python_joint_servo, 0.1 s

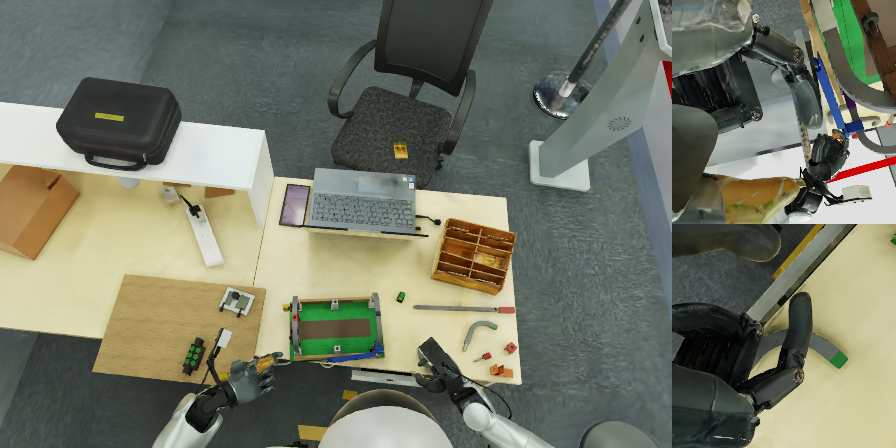R joints -19 -43 57 -108 -15 -28 39, 290 -183 72, 4 77 -63, 87 -34 -37, 25, tips 27 110 125, 18 141 135, 2 107 74, -19 110 78, -39 109 74. L joints 6 30 -19 -105 80 -4 25, 284 192 177, 24 -85 47, -34 38 86, 36, tips 55 -109 117, 59 -152 129, 28 -105 68, 7 -114 72, -12 -119 68. Camera 74 43 1320, 46 1 -89, 5 -100 1
right.servo_j([-0.324, -0.754, 0.996, -1.881, -0.268, -0.496, 0.688])
right.gripper.move(0.025)
right.move_thumb(0.027, 0.110, 0.125)
right.move_index(0.018, 0.141, 0.135)
right.move_middle(0.002, 0.107, 0.074)
right.move_ring(-0.019, 0.110, 0.078)
right.move_little(-0.039, 0.109, 0.074)
left.servo_j([0.109, 0.527, -0.335, -1.826, 1.391, -0.068, 0.431])
left.gripper.move(0.036)
left.move_thumb(0.055, -0.109, 0.117)
left.move_index(0.059, -0.152, 0.129)
left.move_middle(0.028, -0.105, 0.068)
left.move_ring(0.007, -0.114, 0.072)
left.move_little(-0.012, -0.119, 0.068)

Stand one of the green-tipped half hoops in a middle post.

right.servo_j([-0.341, -0.807, 0.986, -1.876, -0.189, -0.403, 0.678])
right.gripper.move(0.029)
right.move_thumb(0.028, 0.111, 0.125)
right.move_index(0.018, 0.140, 0.134)
left.gripper.move(0.040)
left.move_thumb(0.055, -0.110, 0.116)
left.move_index(0.059, -0.151, 0.129)
